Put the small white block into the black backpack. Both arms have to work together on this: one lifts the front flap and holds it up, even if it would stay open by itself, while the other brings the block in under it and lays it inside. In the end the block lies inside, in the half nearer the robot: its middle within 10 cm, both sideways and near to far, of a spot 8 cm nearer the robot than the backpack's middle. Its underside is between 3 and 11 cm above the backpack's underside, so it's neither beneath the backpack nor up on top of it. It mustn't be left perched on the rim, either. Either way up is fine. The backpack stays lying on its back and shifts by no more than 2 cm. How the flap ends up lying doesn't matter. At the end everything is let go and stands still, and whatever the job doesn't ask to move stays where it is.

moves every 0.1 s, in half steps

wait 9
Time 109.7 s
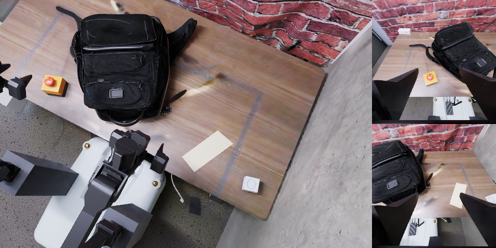C576 R473718294536568564587501451086 L361714352536563569589500454086

R516508493498508502500 L506506496500498494500
R531516488498516504500 L512510491499496490500
R561532477496530506500 L525522481499492478495
R582544470496540508500 L534530470498488466495
R594548465497546510500 L542538464496486458495
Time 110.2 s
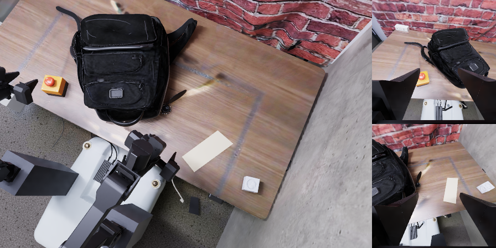C576 R486726289546572553574503432086 L367720347542557571590483460080

R596548465497546510500 L542538464494486454500
R596550463496544508500 L544540464492486454495
R596550463496544508500 L544540464492486454500
R594548463496544508500 L544538464490490454495
R596548463496542508500 L542538466487490453500
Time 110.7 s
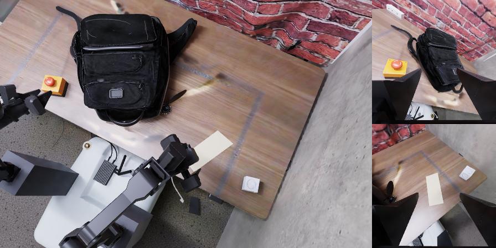C576 R510739279556577530542504409086 L378730338554544572580446473072

R596548463496542506500 L540538466487492453495
R596546463498542506500 L542536464488494455500
R594546463498540506500 L540536464484496455495
R594546463498538504500 L542536464483496453500
R594548465498536504500 L538538468484496457495
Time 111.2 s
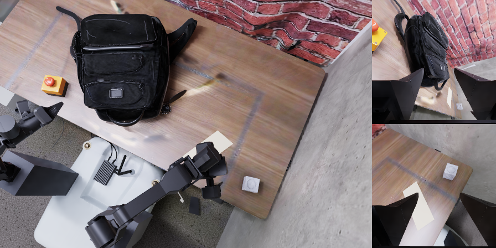C576 R534752270559581507508503400086 L389740329565529570552416486064

R594546465498536504500 L536534468484498461500
R594544465498536504500 L525520479489500473500
R592544463498536502500 L515516487491500482500
R571534472498526502500 L508506496498500492500
R549524481498518502500
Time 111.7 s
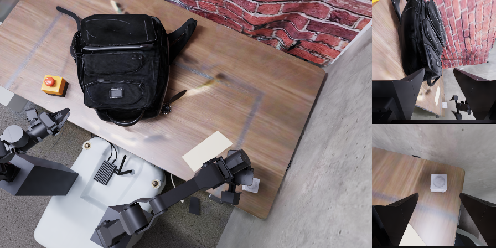C576 R555763262556582489480500402086 L394744325569522569536407493061

R522510491500508500500
R506502498
hold
hold
hold
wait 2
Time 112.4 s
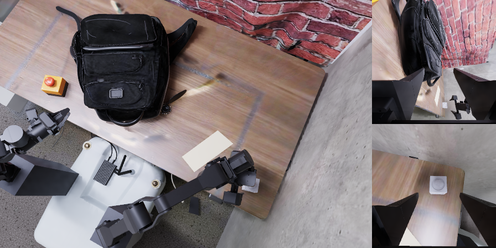C576 R557764261555582487477500403086 L394744325569522569536407493061

hold
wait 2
R508512498 L508510504498500492495
R512524497 L515520509497498484495
R524542493500502500500 L527534519494498468495
R530556490498504500500 L540546528494496458495
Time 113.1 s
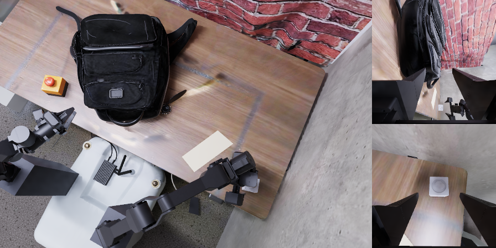C576 R560770260556582487477501403086 L398750328570514570523403496051

R530554492 L542536534494496464495
R528546495 L540524536497498476496
R526542495 L540512538497500488495
R526540495 L540504538
R520530495 L536490534496500500496
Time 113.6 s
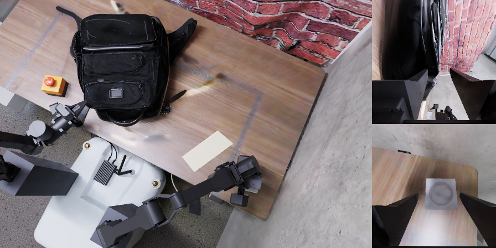C576 R566781259555582486476500403086 L408754337571505571508400499040

R514520497 L532482530490500501495
R506510498500500500460 L517456523474500501495
R502504500500500500460 L509432518462500502495
R500502500500500500471 L503418518458500500496
R500502500500500500491 L501418520456500500500
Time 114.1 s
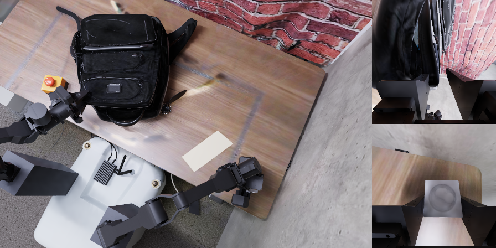C576 R567783258555582486476500403049 L411742342570526567511404526029

R500502500500500500493 L500416530456500500500
R500502500500500502493 L498420536456500502500
R496486500500500500493 L498426544456500502500
R494468500 L498428546456500502500
R481444511500492502490 L501436554456502502500
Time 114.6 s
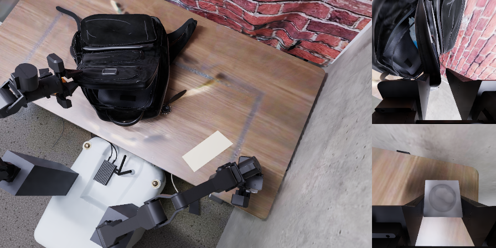C576 R566780258555582486476500403049 L411723353569551552512421560028

R469424520500486502490 L501442558456502502500
R450434545500478502490 L501450562458500502500
R435454566500472502504 L500456566458500502500
R424474582500466502500 L501468550468500502500
R420478586498462502500 L498480534478500501500
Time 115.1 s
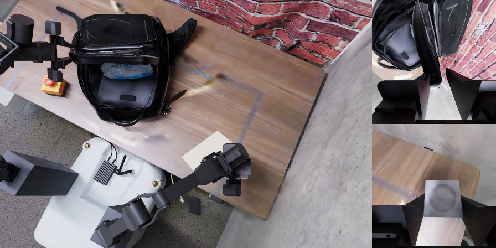C576 R552767273555584499499500400049 L411713367567566533514445583028

R419480588498462500500 L501492516490500501495
R419480590500462500500 L500498504496500498495
R419480588500462502500 L500498500500500498495
R419480588500462502500 L500498500500500500495
R419480588500462500500 L500496500500500500495
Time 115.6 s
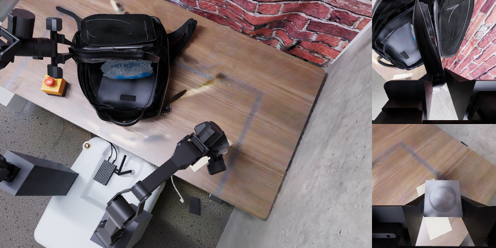C576 R531762295551584517532500405049 L411712369567568530514448584019

R416480587498462500500 L500496500500500500495
R418480586498460500500 L500496500500500500495
R419478588500460500500 L500496500500500500495
R419478588500462500500 L500498500500500500509
R417478589500462500500
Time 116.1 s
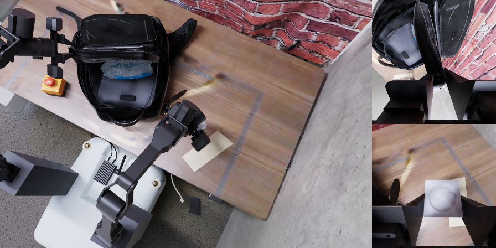C576 R510757317543584533561500421049 L411712369567568530514449585017

R416478587500462500500
R416478587500464500500
R420478584500466498500
R424480582500466498500
R443486561500474500500
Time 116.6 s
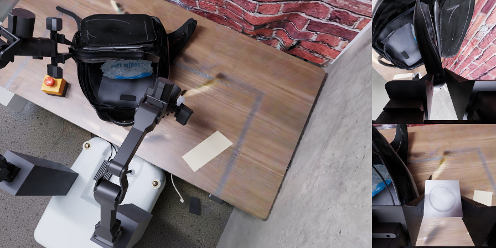C576 R490752338531584544583499444049 L411712369567568530514449585017

R462488538500482500500
R485494517500492500500
R494498506
hold
hold
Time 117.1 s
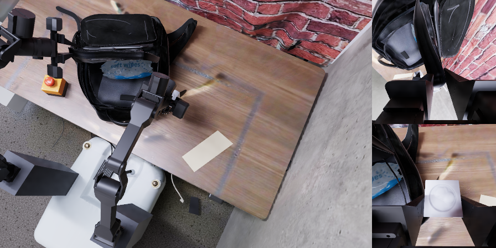C576 R487751341528584546586500448049 L411712369567568530514449585017

hold
R486500503500496500500
R472500505500492500500
R441506511498480500500
R415504517498472500500
R399508519496466500500
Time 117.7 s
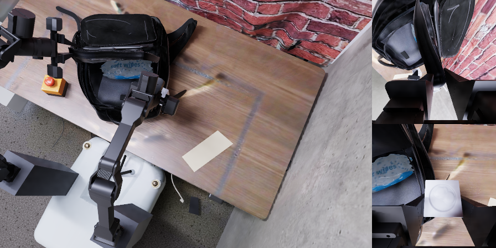C576 R474752344521585548592499461049 L411712369567568530514449585017

R395506520496466500500
R395508518496466500500
R395508518496464500500
R399508519496468500500
R405512521498470500500
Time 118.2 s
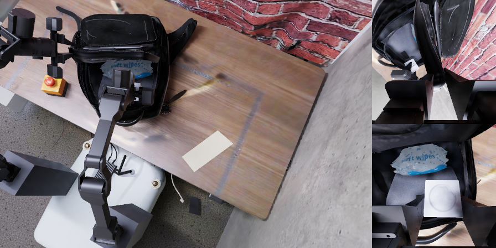C576 R448754348506587550599499490049 L411712369567568530514449585017

R421524524498480500500
R437534525498488502500
R457536522
R469534522
R479526515
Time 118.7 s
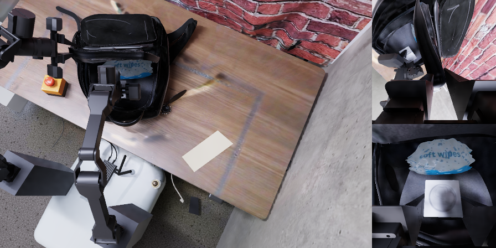C576 R435762353501587549600500498049 L411712369567568530514449585017

R485520511
R490510507
R494508504
R498502504502502500527
R500500502502502500527
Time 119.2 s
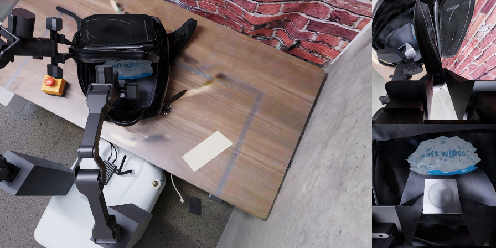C576 R433764355501587549600500498068 L411712369567568530514449585017

R500502500500500500517
hold
hold
hold
hold
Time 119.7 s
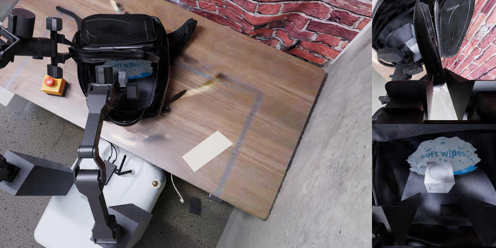C576 R433764355501587550600500498076 L411712369567568530514449585017

hold
hold
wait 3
R501492490
R501486478
R502474460
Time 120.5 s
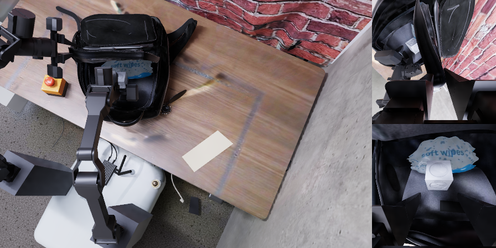C576 R433762352501587549600500498076 L411712369567568530514449585017

R501464446
R525462437502506500500 L500500500500500500523
R546464431506512500500 L500500500500500500523
R568470428510518499500 L499506490508500500511
R578472430514520499500 L501516478512500499500
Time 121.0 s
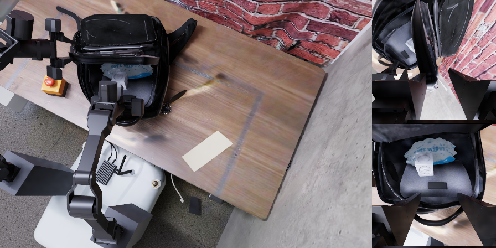C576 R443752336506584554599500489076 L411712367568566532514446583040

R584474429514524499500 L502528458526500499500
R586472427514526497500 L499536442536500498500
R584472427514526495500 L501548436542500498500
R582474430512526495500 L499552438542498498500
R563478447510520497500 L499560444542500498500
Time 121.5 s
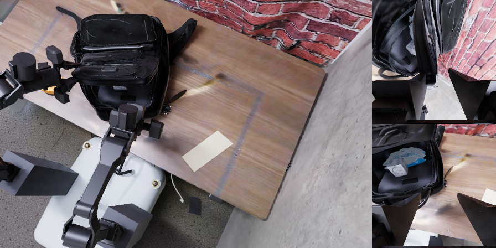C576 R464745319521577560595499468076 L411722353569551551512422561040

R544486462506514500500 L499564448542500498500
R519494483504506500500 L500570454542500498500
R506498494 L498572460542498496500
L498576466544498498500
L499580472544498498500
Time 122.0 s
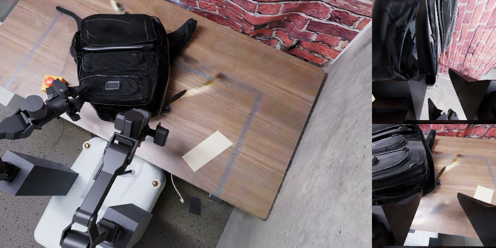C576 R468744315524576561593500464076 L411740342571526566510404528040

L499582478542500498500
L497578484542500498500
L485558479534500498505
L472540471524498499505
L460518460510500501506
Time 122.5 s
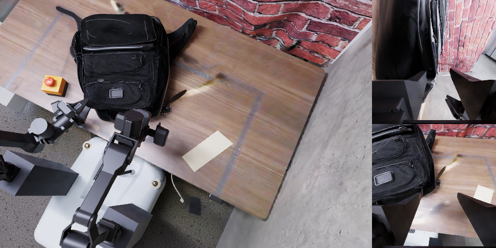C576 R468744315524576561593500463076 L408754336571505570508400499045

L451504453504500506500
L449488451501500518511
L449474451503502526509
L460476462503502524507
L472486471503502520500
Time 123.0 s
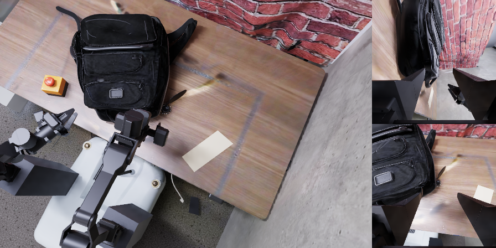C576 R468744315524576561593500463076 L397749325571513569522403496059

L487490487503500510500
L494500496
hold
hold
L500504500
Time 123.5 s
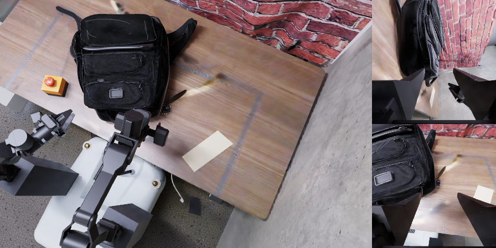C576 R468743315524576561593500463076 L396748324570514570525403495059

L500504500
hold
hold
hold
hold
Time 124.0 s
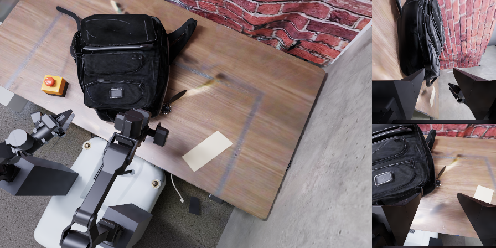C576 R468743315524576561593500463076 L396748324570515570525403495059

hold
hold
hold
hold
hold
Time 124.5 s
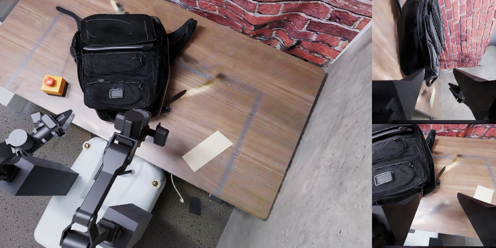C576 R468743315524576561593500463076 L396748324570515570525403495059

done
